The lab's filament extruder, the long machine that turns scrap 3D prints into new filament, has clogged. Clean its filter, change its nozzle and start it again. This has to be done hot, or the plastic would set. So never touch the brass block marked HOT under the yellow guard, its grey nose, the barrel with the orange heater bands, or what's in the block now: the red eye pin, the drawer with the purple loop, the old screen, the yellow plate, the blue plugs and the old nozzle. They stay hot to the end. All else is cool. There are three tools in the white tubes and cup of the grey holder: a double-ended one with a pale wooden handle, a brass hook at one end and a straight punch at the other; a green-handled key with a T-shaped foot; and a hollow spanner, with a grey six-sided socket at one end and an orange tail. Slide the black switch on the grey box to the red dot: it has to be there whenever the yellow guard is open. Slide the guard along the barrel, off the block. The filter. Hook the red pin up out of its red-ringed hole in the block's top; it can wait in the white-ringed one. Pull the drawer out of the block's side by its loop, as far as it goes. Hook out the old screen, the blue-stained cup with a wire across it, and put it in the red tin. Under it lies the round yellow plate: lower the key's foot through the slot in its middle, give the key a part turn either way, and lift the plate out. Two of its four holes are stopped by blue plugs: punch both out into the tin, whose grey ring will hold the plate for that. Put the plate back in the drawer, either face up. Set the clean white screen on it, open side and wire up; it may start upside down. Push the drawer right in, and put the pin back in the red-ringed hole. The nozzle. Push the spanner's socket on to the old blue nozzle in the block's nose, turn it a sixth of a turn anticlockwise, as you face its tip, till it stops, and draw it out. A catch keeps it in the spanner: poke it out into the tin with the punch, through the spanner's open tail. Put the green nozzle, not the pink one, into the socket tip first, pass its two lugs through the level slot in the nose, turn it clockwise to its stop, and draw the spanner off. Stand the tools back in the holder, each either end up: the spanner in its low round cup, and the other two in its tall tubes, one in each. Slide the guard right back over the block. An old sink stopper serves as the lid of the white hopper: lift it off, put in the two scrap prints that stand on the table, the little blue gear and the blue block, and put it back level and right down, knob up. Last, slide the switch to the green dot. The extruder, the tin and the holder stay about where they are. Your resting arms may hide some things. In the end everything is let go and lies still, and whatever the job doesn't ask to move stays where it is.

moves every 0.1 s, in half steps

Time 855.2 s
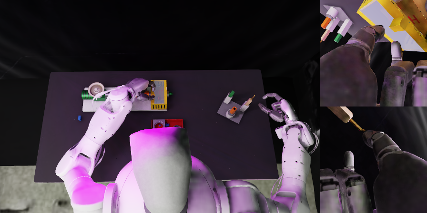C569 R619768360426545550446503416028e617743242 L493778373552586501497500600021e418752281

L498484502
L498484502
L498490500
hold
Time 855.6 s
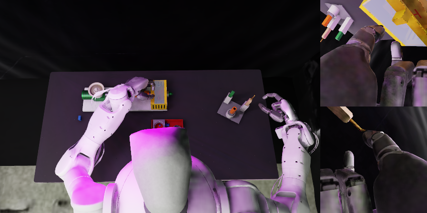C569 R619768360426545550446503416029e617743242 L493776373552586501497500600021e418751281

hold
hold
L461508511497496510500e488492501
L361524535495482534500e460472499
L249524550494468556500e430448492
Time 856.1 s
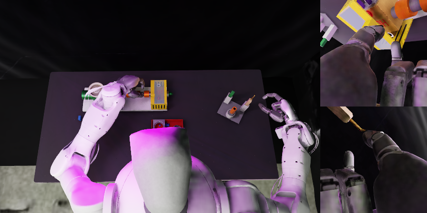C569 R619768360426545550446503416029e617743242 L472779378536593503488502599021e413747280

L188504541489458563500e419434483
L202478518489458557500e429436480
L299472500493470538500e453456484
L420486496497488516500e483482493
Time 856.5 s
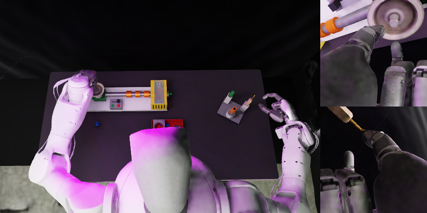C569 R619768360426545550446503416029e617743242 L422776381502600501464500593021e400737277

L486498499
hold
hold
hold
L500508498502500498500
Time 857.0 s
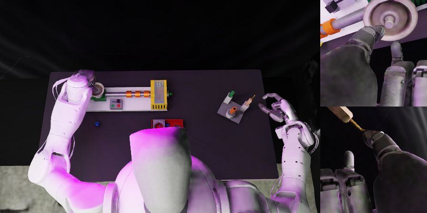C569 R619768360426545550446503416029e617743242 L421777381502600501464500593021e400737277

L500516498504498498500
L500522498
L500524500
L500524500
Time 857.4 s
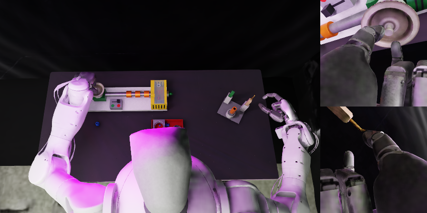C569 R619768360426545550446503416029e617743242 L421781380502600503463498593021e400738276

L500520500
L500514500
L500510500
L500510500
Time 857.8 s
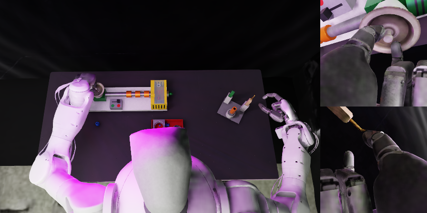C569 R619768360426545550446503416029e617743242 L421784380502600503463498593021e400739276

L502508500
L502506500
L500502500502500500477e494492500
L500500500502500500477e494492500
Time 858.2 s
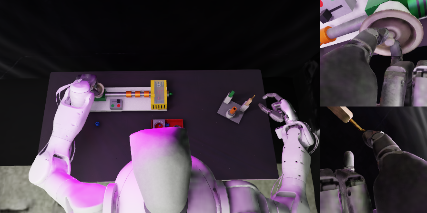C569 R619768360426545550446503416029e617743242 L422785380502600503463498593011e400738275

L498498500500500500491
L500500500500500500491
L500500500500500500491
L500494500
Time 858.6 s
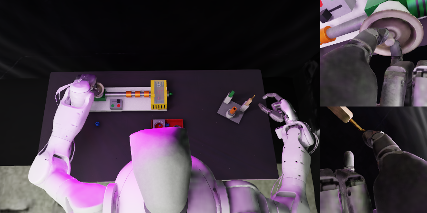C569 R619768360426545550446503416029e617743242 L422785380502600503463498593011e400738275

L498486500
L498478500
L500472500
L500474500
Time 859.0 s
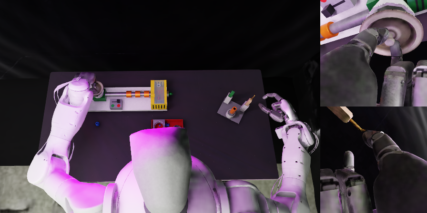C569 R619768360426545550446503416029e617743242 L422780380502600503463498593011e399737276

L500480500
L500484500
L500492500
hold
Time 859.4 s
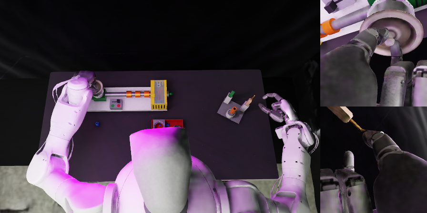C569 R619768360426545550446503416029e617743242 L422777380502600503463498593011e399736276

hold
hold
L511502491500504500491e498502494
L541510463500512500491e496512476
L574516430498520500491e494524455
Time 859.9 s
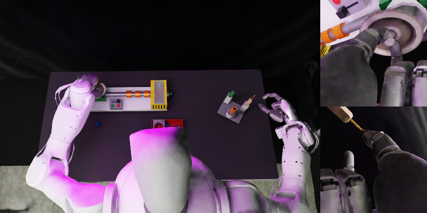C569 R619768360426545550446503416029e617743242 L428778375503600503469498595011e398738272

L590516405498524502491e491526443
L591508397500524502491e491522439
L576500406500522500491e492516445
L547498438500514500491e495508465
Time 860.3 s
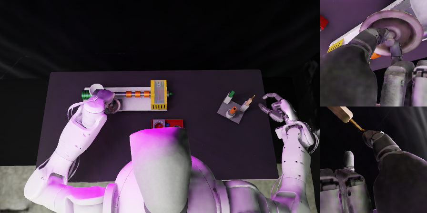C569 R619768360426545550446503416029e617743242 L445779356503600502485498599011e397742262

L516500475e497502486
L502500494
hold
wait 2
L513536489500504500491e505508492
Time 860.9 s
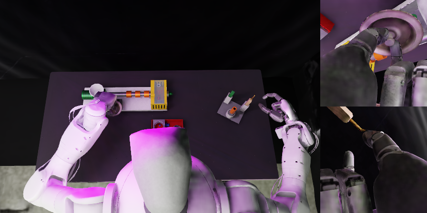C569 R619768360426545550446503416029e617743242 L447781354502600503487498599011e397743259

L541610459498510500491e514528471
L570658425498518500492e522540454
L564626427498518500492e519530459
L531552464498510498492e508512481
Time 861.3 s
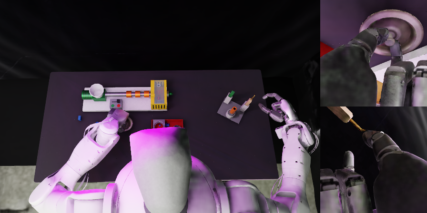C569 R619768360426545550446503416029e617743242 L457805342502600501497499600011e400748253

L507508493
hold
hold
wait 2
L500506500
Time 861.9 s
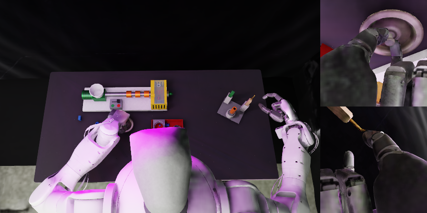C569 R619768360426545550446503416029e617743242 L458806341503600501498499600011e400749252

L500514500502504500492
L500520500502504500505
L500520500e489486511
L502512500e487484513
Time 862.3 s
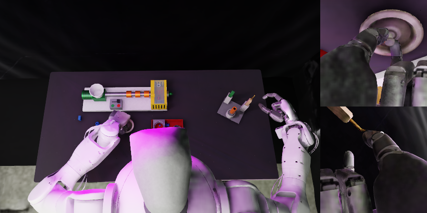C569 R619768360426545550446503416029e617743242 L458809341503600502500498600011e399748253

L498506502500500500507
L500506500
L500506498
L500506498
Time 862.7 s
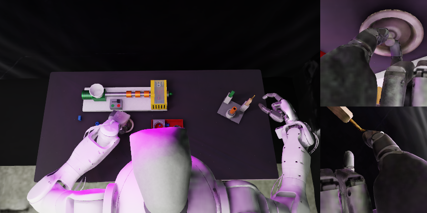C569 R619768360426545550446503416029e617743242 L458810342503600503500497600010e399747254

L500506498500500500514e493490507
L498504498e493490507
L498504496498500502496
L500506494498500502490
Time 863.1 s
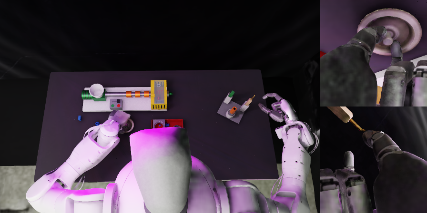C569 R619768360426545550446503416029e617743242 L458810342503600503500497600014e398746255

L500506494498500500495
L498504498
L498504498
L498504496
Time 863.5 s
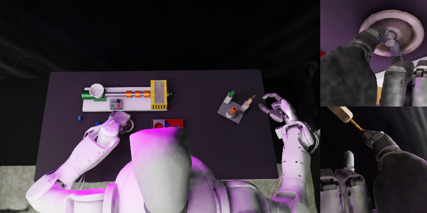C569 R619768360426545550446503416029e617743242 L458810342504600503500497600011e398746255

L498502496
L498500498
L498496498498500502512
L500494498498500502512
L500484500500500500507
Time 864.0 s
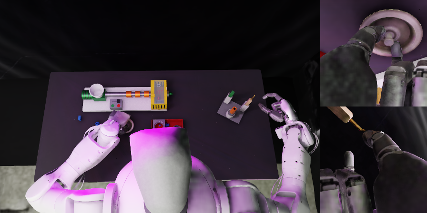C569 R619768360426545550446503416029e617743242 L458809341503600502500498600020e398745255

L500474500e488484505
L500478500e490486505
L500478502
L500474500
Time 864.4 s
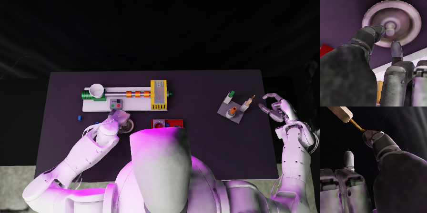C569 R619768360426545550446503416029e617743242 L458804341503600502500498600021e396743256

L500484500
L500496502
hold
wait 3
L482496505e492492497
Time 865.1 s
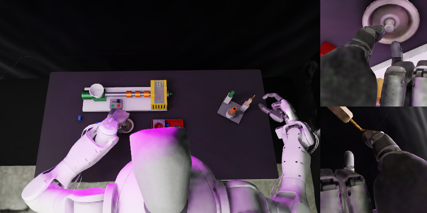C569 R619768360426545550446503416029e617743242 L457803342503600502500498600021e395742255

L436482517498498500500e479472490
L387462529e465452485
L369444532498498502500e461440481
L383438527e467442485
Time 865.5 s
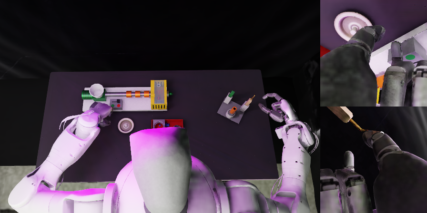C569 R619768360426545550446503416029e617743242 L435794347503600501499499600021e389733253

L422452516e479460490
L469480506e492482495
L494496500
hold
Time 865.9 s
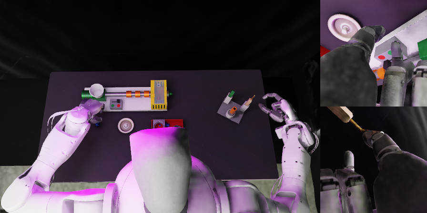C569 R619768360426545550446503416029e617743242 L429790348503600501499499600021e387729252

hold
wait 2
L484506505e500500498
L441520515502498498500e498498496
L392532519e497494492
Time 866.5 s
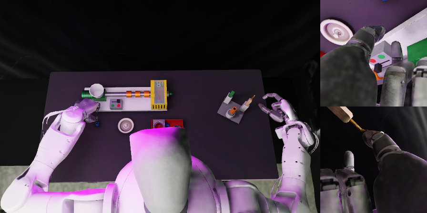C569 R619768360426545550446503416029e617743242 L420792350504600502498498600021e387728251

L367536509e497492492
L374530498500500502500e497492492
L414520491500502504500e496494494
L466508495e498498498
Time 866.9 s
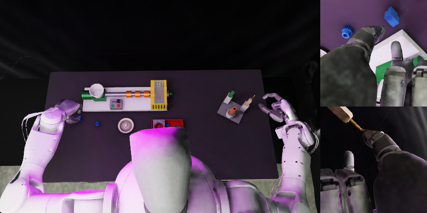C569 R619768360426545550446503416029e617743242 L399798350502600502498498600021e386727250

L494502500
hold
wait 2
L498510498500502500507
L496520498500502500507
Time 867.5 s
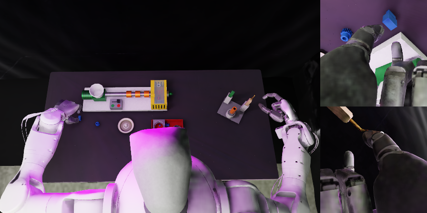C569 R619768360426545550446503416029e617743242 L398799350502600502499498600025e386728250

L496526500500502500511
L498528500500502500508
L500518500
L500516500e499496510
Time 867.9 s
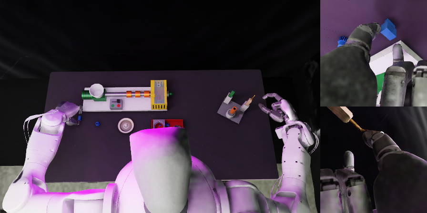C569 R619768360426545550446503416029e617743242 L398804350502600502500498600033e387730251

L500520502e499496510
L498514502
L500510500
L500512500
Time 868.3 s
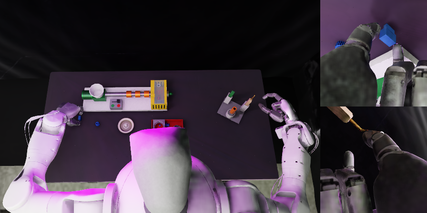C569 R619768360426545550446503416029e617743242 L397807350502600502500498600033e387730252

L500510500
L500506500
L500502500500500500471
L502500500500500500471e498492506
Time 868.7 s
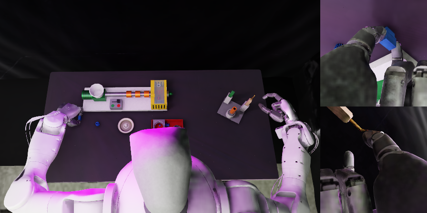C569 R619768360426545550446503416029e617743242 L398808350502600502500498600018e388730252

L500500500500500500490e498492506
L498500502500500500491
L500500502500500500491
L500492500
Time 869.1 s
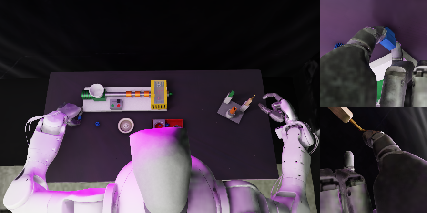C569 R619768360426545550446503416029e617743242 L398808350502600502500498600018e387729253

L500486500
L498478500
L498474500
L498476500
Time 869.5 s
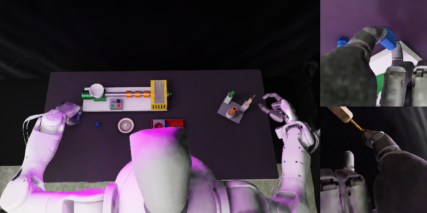C569 R619768360426545550446503416029e617743242 L398803350502600502500498600018e386727252

L500480500
L500484500
L498492500
hold
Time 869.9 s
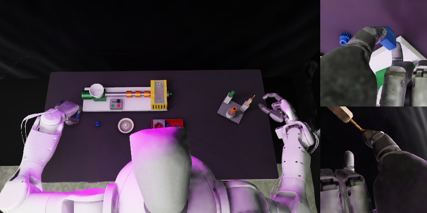C569 R619768360426545550446503416029e617743242 L398801350502600502500498600018e386725252

hold
hold
L502484520502494498490e503506508
L510446569508478495490e512520525
L521404612515464489490e520530546
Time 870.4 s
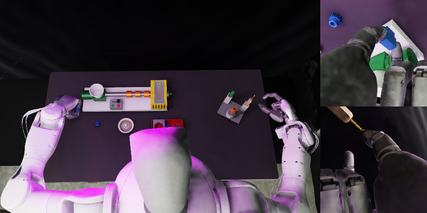C569 R619768360426545550446503416029e617743242 L399793360504600506489495599018e387728255

L528378621517462485490e525530558
L528382601513468487490e525524558
L521418562507480491490e519514544
L510466525502494494490e509504519
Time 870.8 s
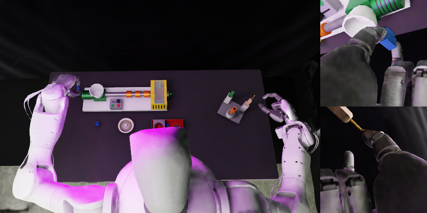C569 R619768360426545550446503416029e617743242 L403773377510598515469489594018e391732264

L504494504
hold
hold
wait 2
L510506503498498502490e505504506
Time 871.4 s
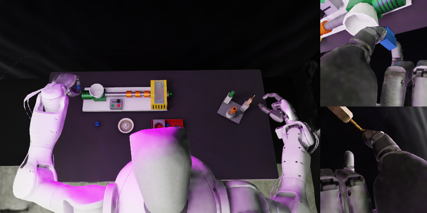C569 R619768360426545550446503416029e617743242 L404773377510598514469489594018e392733266

L539520509494494505490e516516521
L575532516489490509490e531528537
L593530518489490511490e540532545
L587518513491494511490e539526543
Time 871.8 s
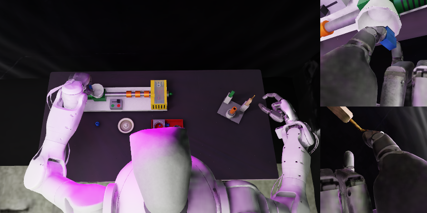C569 R619768360426545550446503416029e617743242 L419779380502600508463494593018e397737272

L560508507495498510490e526516528
L526502504e511506513
L506500500
hold
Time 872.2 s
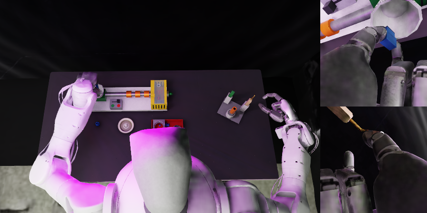C569 R619768360426545550446503416029e617743242 L424779381499600507463494593018e400739275

hold
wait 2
L498508500
L498516500500500502490
L500520500
